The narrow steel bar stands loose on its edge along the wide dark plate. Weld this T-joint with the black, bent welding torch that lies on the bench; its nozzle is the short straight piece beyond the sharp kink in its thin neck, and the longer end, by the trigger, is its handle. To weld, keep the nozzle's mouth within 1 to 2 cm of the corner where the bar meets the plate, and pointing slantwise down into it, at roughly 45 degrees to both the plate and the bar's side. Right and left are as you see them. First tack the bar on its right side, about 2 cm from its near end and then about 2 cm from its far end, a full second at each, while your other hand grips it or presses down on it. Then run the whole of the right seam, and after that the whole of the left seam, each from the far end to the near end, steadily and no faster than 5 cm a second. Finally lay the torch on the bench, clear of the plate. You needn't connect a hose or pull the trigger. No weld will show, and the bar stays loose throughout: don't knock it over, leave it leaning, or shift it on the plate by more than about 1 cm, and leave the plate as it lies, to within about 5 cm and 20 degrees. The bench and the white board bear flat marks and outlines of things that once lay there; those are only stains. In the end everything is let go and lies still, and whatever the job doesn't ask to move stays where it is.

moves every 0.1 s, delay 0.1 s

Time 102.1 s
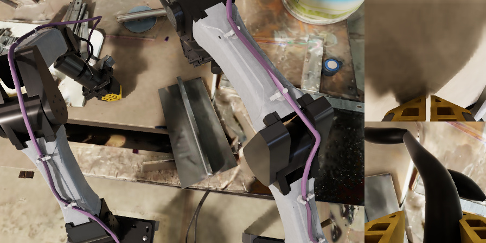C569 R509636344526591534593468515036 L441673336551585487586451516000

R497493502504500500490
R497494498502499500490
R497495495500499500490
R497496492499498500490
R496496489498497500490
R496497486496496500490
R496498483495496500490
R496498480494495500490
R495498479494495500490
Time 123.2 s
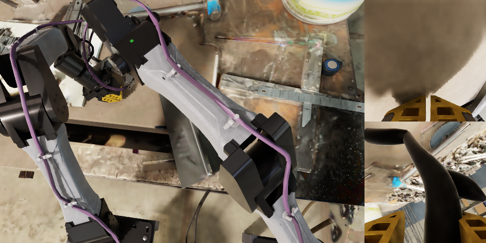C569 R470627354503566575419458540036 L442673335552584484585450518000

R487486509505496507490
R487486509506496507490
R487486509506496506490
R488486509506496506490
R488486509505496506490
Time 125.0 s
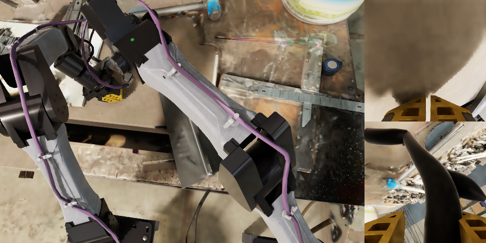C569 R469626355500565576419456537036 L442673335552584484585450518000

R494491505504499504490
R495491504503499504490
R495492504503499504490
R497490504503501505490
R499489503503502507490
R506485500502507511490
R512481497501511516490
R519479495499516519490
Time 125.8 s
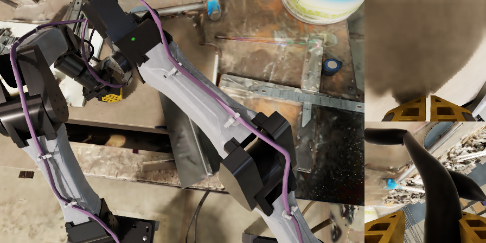C569 R469626356500565576421453539036 L442673335552584484585450518000

R524473492499518522490
R527467493500520524490
R528465493501522524490
R527467495501523524490
R526474495500523523490
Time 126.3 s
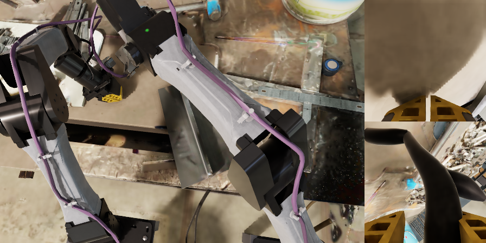C569 R478626356504568573442443557036 L442673335552584484585450518000

R526478494499523523490
R526477494499523523490
R525475493500523523490
R524473492501524523490
R522472491502524523490
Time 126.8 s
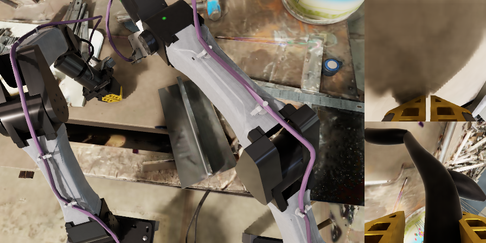C569 R489628356511574567472438573036 L442673335552584484585450518000

R521472490502524522490
R521473488502525522490
R522475487502525521490
R521476486502526521490
R521478485501526520490
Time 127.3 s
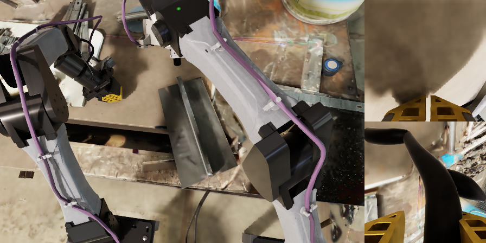C569 R497629355516578561506438578036 L442673335552584484585450518000

R520481483501526519490
R519483482500526519490
R518483480500526518490
R517484479500527518490
R517485478500527517490
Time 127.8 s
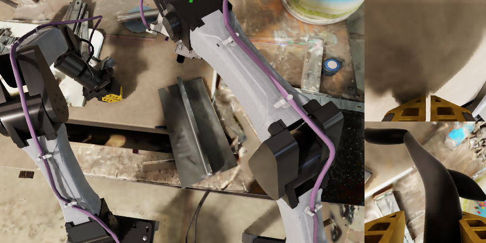C569 R504630352519582554539443572036 L442673335552584484585450518000

R516486477500527516490
R515487476500528516490
R514488475499528515490
R512492476498528514490
R510494477498528514490
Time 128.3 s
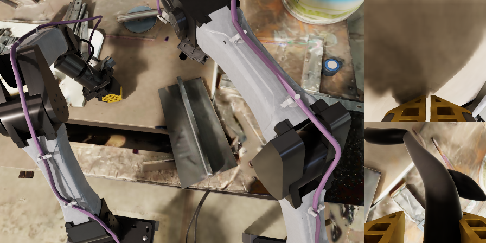C569 R508631348522585547568452556036 L442673335552584484585450518000

R507495480498528513490
R505496483498529513490
R502499486498528512490
R501509488496527510490
R501518490494522507490
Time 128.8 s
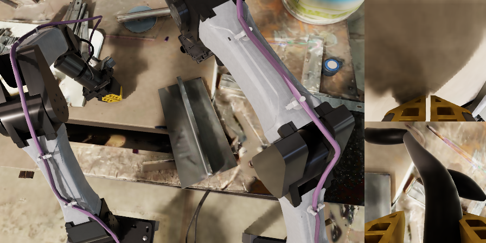C569 R508628345521588542588464531036 L442673335552584484585450518000

R502521491494518504490
R503515492495512502490
R503509494497508501490
R502505498498505500490
R502505500499504500490
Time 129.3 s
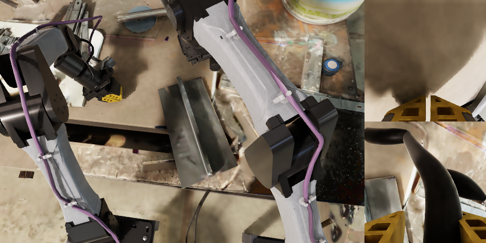C569 R508633345523590537594469518036 L442673335552584484585450518000

R503505500499503499490
R503507499498503499490
R503507500499503498490
R503507500499503499490
R503505499499503499490
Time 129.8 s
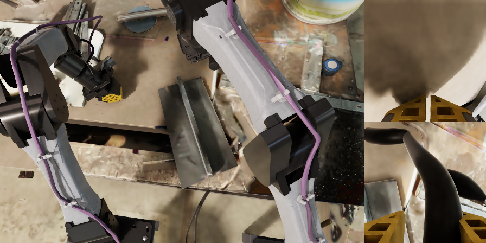C569 R507634346523590537594470517036 L442673335552584484585450518000

R503503499
R503504498499503499490
R503504498499503499490
R503504498499503499490
R503504498499503499490
R503504498499502499490
R503504498
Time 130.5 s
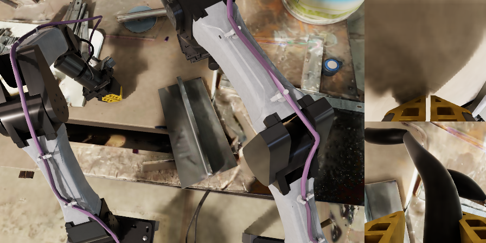C569 R507634346522590537594470516036 L442673335552584484585450518000

R503503498
R503503498
R503503498
R503504498
R503504498
R503504498
R503504498
R503504498
R503504498
R503504498
R503503498
R503504498
R503504498
R503504498
R503503498
R503504498
R504503496499502497490
R506503493499502496490
R507503492500502496490
R506502490498501496490
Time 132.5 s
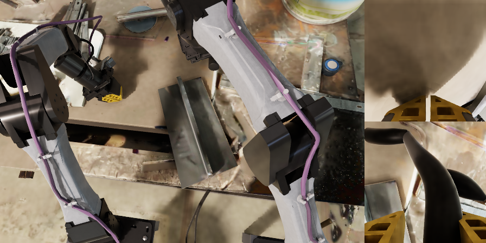C569 R508636346524590536594470514036 L442673335552584484585450518000

R504494489499500497490
R502486489500499499490
R502487487499498498490
R503487484497497498490
R502486482497497499490
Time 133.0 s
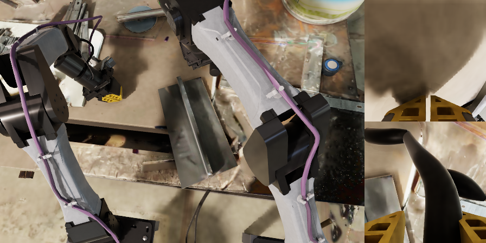C569 R509640344526591533594468515036 L442673335552584484585450518000

R502486479496496499490
R501486477495495499490
R500482478496495500490
R498476480499496500490
R498473480501496500490
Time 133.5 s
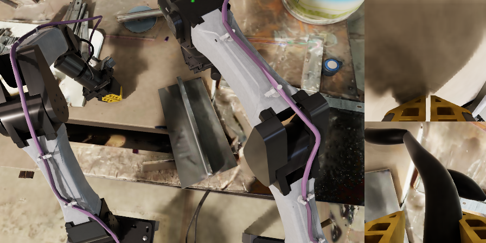C569 R510642342527592530593467516036 L442673335552584484585451518000

R498474478501496499490
R499476478500496499490
R500477481500496499490
R501479483500497499490 L501503500499500500500
R502480483 L502506500498500499500
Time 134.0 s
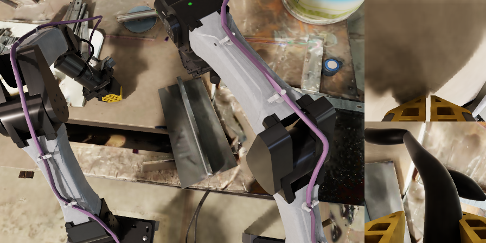C569 R508640339527592530593467518036 L442673335552584484585451518000

R501480483500497499490 L502509500
R501480484500497499490 L502509500
R500479485501497499490 L503512500497501499500
R501479485 L504515499496501499500
R502479485 L504517499495501499500
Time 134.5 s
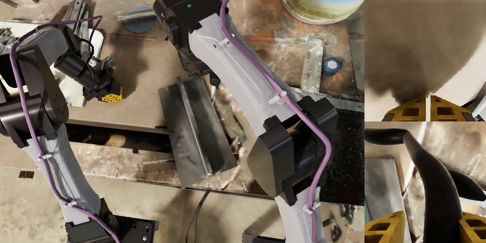C569 R508640337527592529592467519036 L442673335552584484585451517000

R500500500500500500490 L500500500500500500500
R500500500
L500500499
R499499497 L500499499
R500500496 L499498499
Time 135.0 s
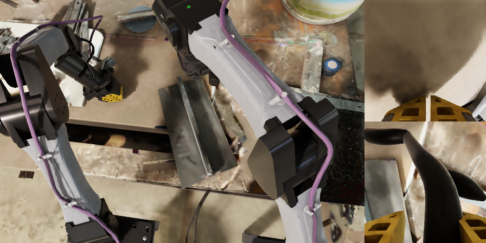C569 R508640338526592530592467519036 L442673335552584484585451517000

R500500495 L499497499
R500500495 L499496499
R501500495 L499495498
R501500495 L499495498
R500498493 L499495498
R499496490498498499490 L499495498
R499494488498498498490 L499494498
R500492486498498498490 L499494498
R500491485498497498490 L499494498
R499489482498497498490 L499494498
R499486481499496498490 L499493498
R499481481500496499490 L499493498
R499477482501496499490 L500493499
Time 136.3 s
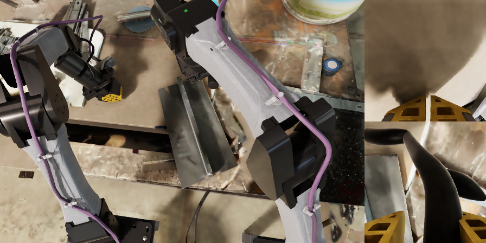C569 R507642336527592528592466521036 L442673335551584484586451516000

R499474485502497500490 L501493499
R501476484501497499490 L501493499
R502479481500497498490 L500493499
R504482479499497498490 L501493499
R504484478498497497490 L501493499
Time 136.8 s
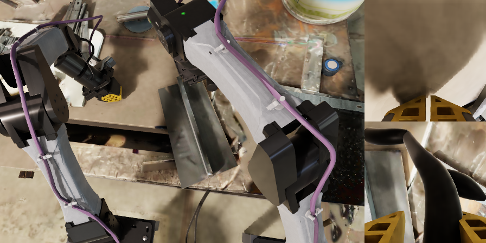C569 R506640334526592529591467523036 L441673335551585484586452516000

R504483478498497497490 L501493499
R504483481499497498490 L501493499
R506482479499497497490 L501493499
R507482479499497497490 L501494499
R507481479499497498490 L502494499
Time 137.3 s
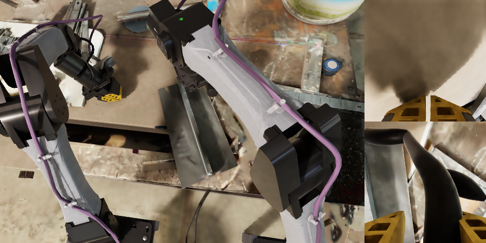C569 R506641330527592527591466525036 L441672335551585484586452516000

R507481479499497497490 L502495498
R507482480499497497490 L502495498
R507483480498497497490 L502495498
R508484478498497497490 L502495498
R509483478498497497490 L502495498
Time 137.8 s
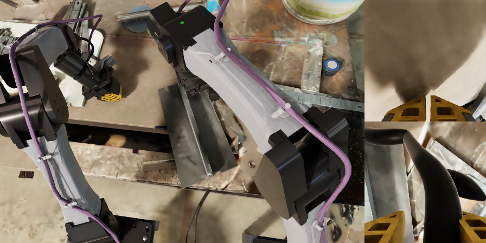C569 R507640328528592526590465526036 L441672335551585484586452516000

R509483477498497497490 L502496498
R508483479498497497490 L502496500
R508483478498497497490 L501497501
R508485477498497497490 L501498502
R509485476497497497490 L501498502
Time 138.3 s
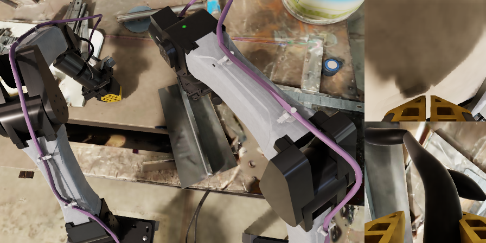C569 R508640324529592525590465527036 L442672334551584483586452517000

R509484477497497497490 L501498502
R508484479498497497490 L501498502
R508485477498497497490 L501498502
R508486476497497497490 L501498502
R508486477497497497490 L501498502
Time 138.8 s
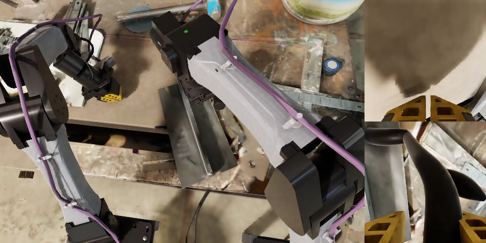C569 R509640321530593524589464528036 L442671334551584483586452517000

R509486477497497497490 L502499501
R509486478497497497490 L502499501
R509486477497497497490
R509486477497497497490
R509487475497497496490
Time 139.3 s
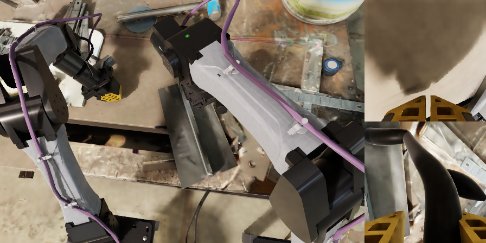C569 R510639319530593523589464529036 L442671334551584483586452517000

R509487475497497496490
R509487476497497496490
R511487477497497496490
R512487477497497496490
R512487476497497496490
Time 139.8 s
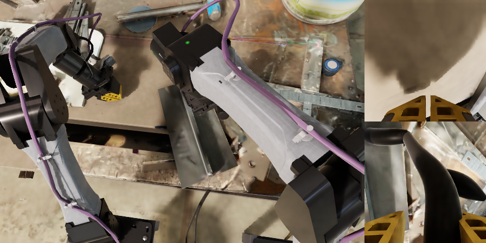C569 R511639315531593522588464531036 L442671335552584483585451517000

R511487476497497496490
R510487477497497496490
R510488477497497496490 L500502500
R512489476496497496490 L500503499
R513489475496497496490 L500504499
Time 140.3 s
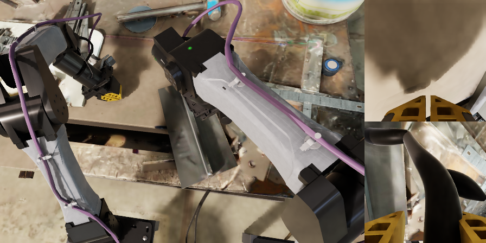C569 R512639312531593522587463532036 L442671335552584483585451517000

R512489475496497496490 L501505499
R511489476497497496490 L501506499
R510489476496497496490 L501508499499500500500
R511489476496497496490 L501510499
R512490476496497495490 L501512499498500500500
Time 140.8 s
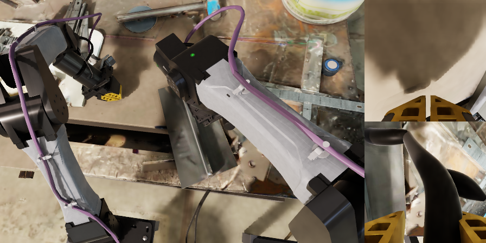C569 R513639309532593521587463534036 L442671335552584483585451517000

R513490474496497495490 L501513499
R512490475496497495490 L502514499497500499500
R512489475496497495490 L502516499497501499500
R513490475496497495490 L503518499496501499500
R514490474496497495490 L503521497495501499500
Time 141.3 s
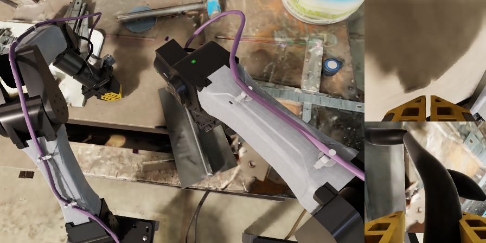C569 R514639306532593520586463535036 L442671335552584484585450517000

R515490474496497495490 L504524496494501499500
R514490476496497495490 L505524495494501499500
R513491477496497495490 L505524495494501499500
R513491478496497495490 L505524496494501499500
R513492478496497495490 L505525496494501499500
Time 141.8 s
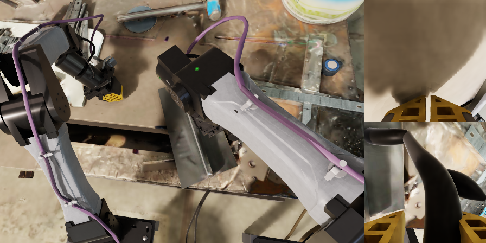C569 R515638303532593520585462536036 L442673335552583482585450517000

R513491479496497495490 L505527496494501499500
R513491478496497495490 L505530495494502499500
R512491478496497495490 L506532495493502500500
R513492477496497495490 L506535494493502500500
R513492479496497495490 L506537494493503500500
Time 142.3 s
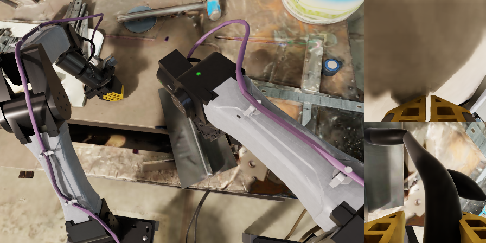C569 R516638301532592520585462537036 L443673336554582481584449518000

R500500500500500500490 L500500500500500500500
R500500500 L500500500
hold
R503499494498499498490
R505499491496499497490
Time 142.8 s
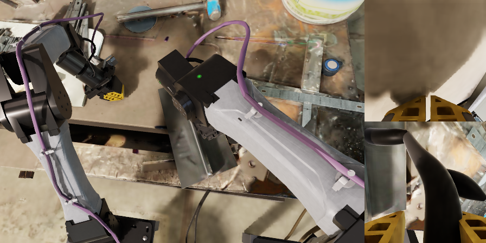C569 R514639302530593523586463536036 L443673336555581480584448519000

R506499490496499497490
R506499490496499496490
R507498488495499496490
R509497485494499495490 L500501500
R511497483494499495490
R512496480494498494490 L500501500
R514495478493498493490 L500501499
R516494476492498493490 L499500500
R517493474492497492490
R518492472492497492490
R517492473493497492490
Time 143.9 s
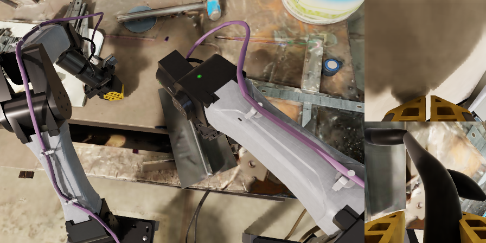C569 R515639301531593522585463537036 L443672336555582481584448519000

R517491472493497493490
R516491472494497493490
R517491471494496493490
R517491471494496493490
R517491473494497493490
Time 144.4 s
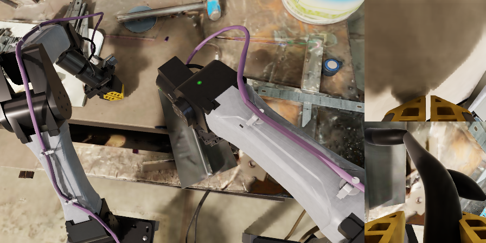C569 R515639298531593521584462539036 L443672336555582481584448519000

R518492473494497493490
R518493472494497493490
R519493471494497493490
R518492472494496494490
R518492474494497494490
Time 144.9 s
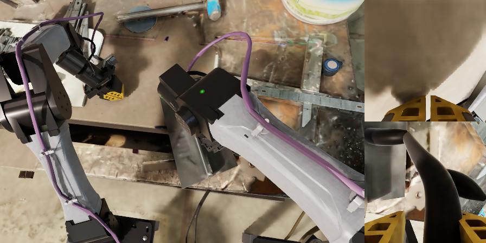C569 R517638295532592521583462541036 L443672336555582481584448519000

R518493473494497493490
R517494473494496493490
R518494471494496493490
R518494472494496493490
R518493474494497493490
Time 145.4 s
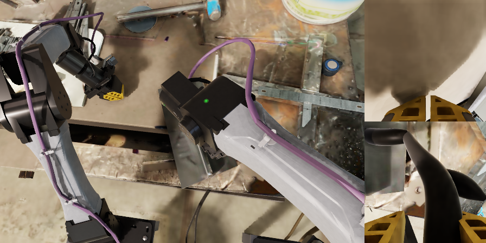C569 R518638292532592521582462542036 L443672336554582481584449519000

R518494474494497493490
R519495473494496493490
R520495472494496493490
R519494472494496493490
R518494475494496493490
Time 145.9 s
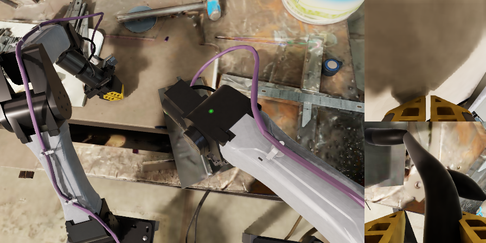C569 R519638288531592521582462544036 L443672336554582480584449519000

R518495474494496493490
R519496473494496493490
R520496472494496493490
R519495473494496493490
R519495475494496493490
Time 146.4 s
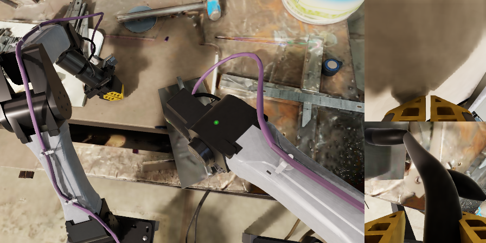C569 R520638285531592522581462545036 L443672336554582480584449519000

R519496475494496493490
R520497474494496493490
R520497473494496493490
R519497473494496493490
R518497475494496493490
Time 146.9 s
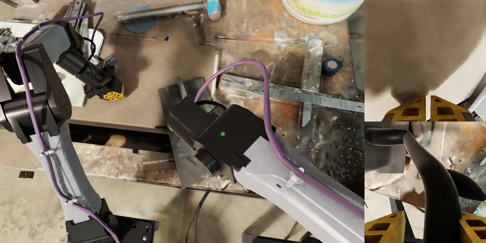C569 R522638282530592523580462547036 L443672336554582480584449519000

R519497475495496493490
R520498475495496493490
R520498474495496493490
R520497475495496493490
R519498477495496493490
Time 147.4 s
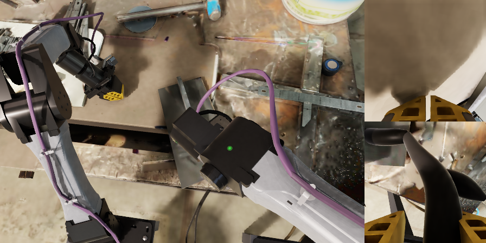C569 R523638278529592524579462549036 L443672336554582480584449519000

R520498477495496493490 L501501500
R520499476495496493490 L501502500
R520499476495496493490 L501503500
R520499476495496493490 L501504499
R520499478495496493490 L501504499499500499500
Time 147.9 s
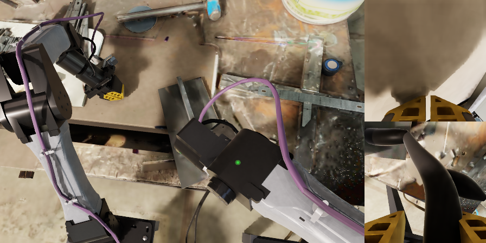C569 R524638275528593525578462551036 L443672336554582481584449518000

R520499477495496493490 L501506498
R520500477496496493490 L502508498498500499500
R521500476496495493490 L502509498497500499500
R521500477496496493490 L503511498497500499500
R521500479496496494490 L503512498496500499500
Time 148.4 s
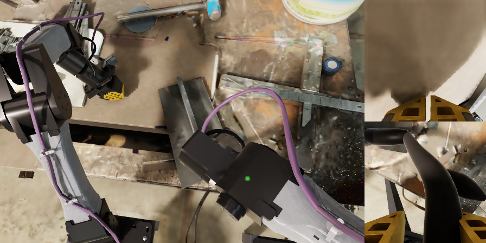C569 R525639272527593527576463553036 L443673336554582481584449518000

R520500479496496494490 L503514498496500499500
R521501479496496494490 L503516498496500498500
R520502479496495494490 L502518498495500498500
R520503479496495494490 L502520498495500498500
R519503479497495494490 L503521498494500498500
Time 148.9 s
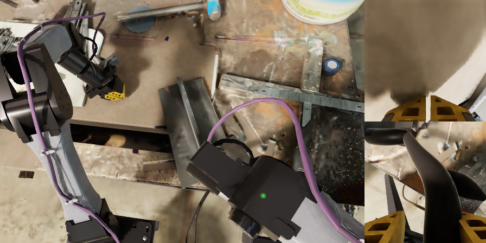C569 R528639269524593529576463554036 L444673336554582480584449518000

R518502481497495494490 L503524498494501498500
R517502483497496494490 L504527497494501498500
R500500500500500500490 L500500500500500500500
R500500500
hold
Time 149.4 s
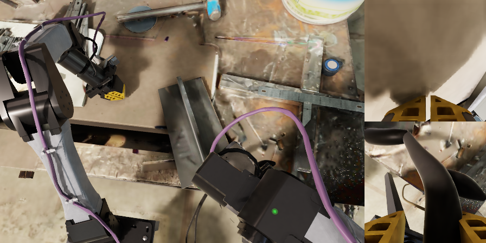C569 R528639267522593531575464556036 L444673336554581479584449518000

R503499497
R504499496
R504499496
R506499495499500498490 L500500500
R509498494 L500499500
R516497490500501500490
R522496486501502501490
R530495483503502503490
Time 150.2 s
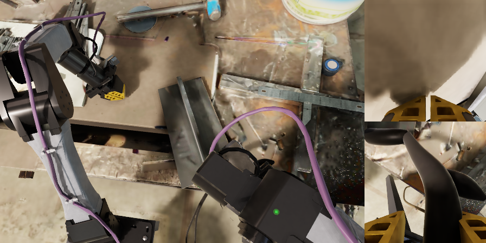C569 R528638267520592533576465554036 L444673336554581479584449518000

R535495482503503503490
R533491489505501503490
R528487495506499502490
R515483508505493498490
R505479518505488494490
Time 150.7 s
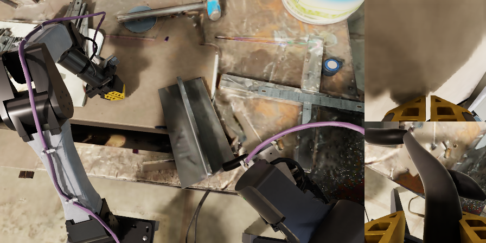C569 R537633266511590543584469545036 L444673336554581479584449518000

R497478521504487493490
R489471529506484494490
R485468534508483494490
R484466539509482493490
R487473529509486495490
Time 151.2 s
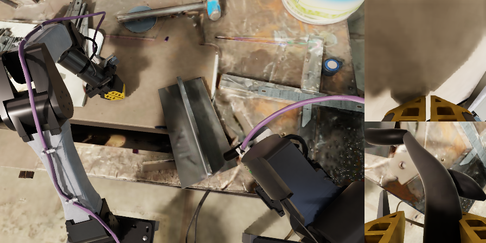C569 R536626274511588546575462554036 L444672336554582479584449518000

R487473530509485494490
R486472532509484492490
R485471535509484492490
R480470540509482491490
R478471542509480489490
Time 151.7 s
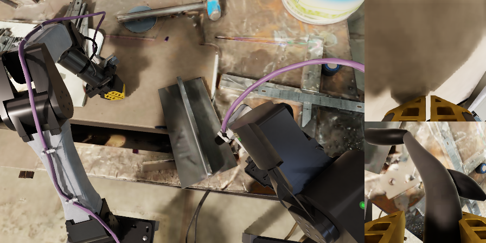C569 R531619284510585552562454563036 L444672336554582479584449518000

R481476535508483490490
R479477536509482489490
R478477536508481488490
R481478531508484491490
R477477533509483490490
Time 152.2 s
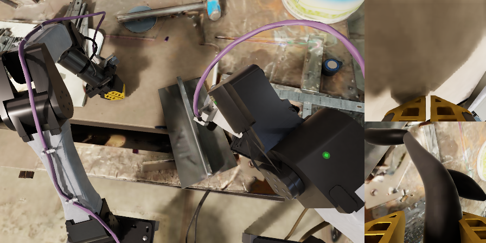C569 R524615296510583556541446573036 L444672336554582479584449518000

R475476534509481489490
R479478529509484491490
R474478531509482491490
R471477531509480489490
R465474536510477487490
